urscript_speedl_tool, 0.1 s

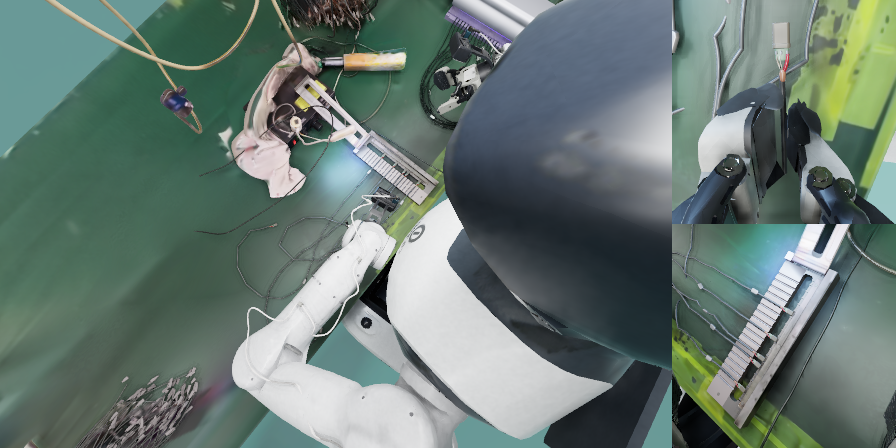R 258 716 466, -83 55 -13, 10 38 92, 120. L 106 873 133, 16 95 28, 87 0 -49, 2. Camera 940, -1 99 17, 100 1 0

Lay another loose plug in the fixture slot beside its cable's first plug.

speedl(in_tool([0.000, 0.000, 0.000, 0.00, 0.00, 0.00]), a=5) # right
rq_move(0) # right
speedl(in_tool([0.194, 0.027, 0.101, -0.19, 0.05, 0.62]), a=5) # left
rq_move(255) # left
